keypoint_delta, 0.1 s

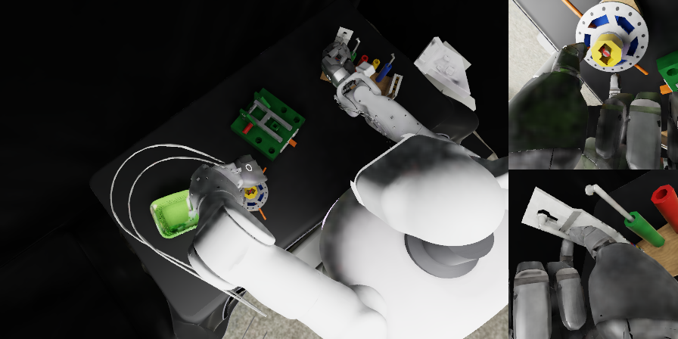R 273 1035 625, 30 6 95, 95 7 -30, 3, tips -37 -90 190, -36 -99 190, -22 -78 94, -2 -80 88, 17 -86 79. L -25 1036 146, -11 99 -13, 64 17 75, 51, tips -57 67 193, -56 130 193, -27 82 91, -7 83 86, 12 89 76. Camera 1208, -1 98 20, 100 1 0

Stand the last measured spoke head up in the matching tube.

R498496492503501499495501502t500500500i500500500 L500500500503501503497499496t500500500i500499500
